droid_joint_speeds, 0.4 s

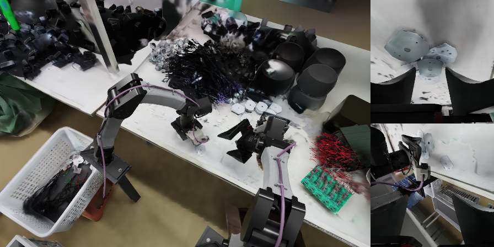R joints 15 95 68 -34 -43 36, 305 -93 155, 16 75 -65, -9 -64 -76, 87. L joints -33 119 82 -53 -1 74, 329 139 15, 0 2 -100, -96 30 0, 58. Camera -92 -187 908, 43 31 -85, 59 -81 0

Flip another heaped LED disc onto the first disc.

[0.00, 0.00, 0.00, 0.00, 0.00, 0.00, 0.00, -0.01, 0.01, 0.02, -0.01, -0.02, -0.01, 0.58]
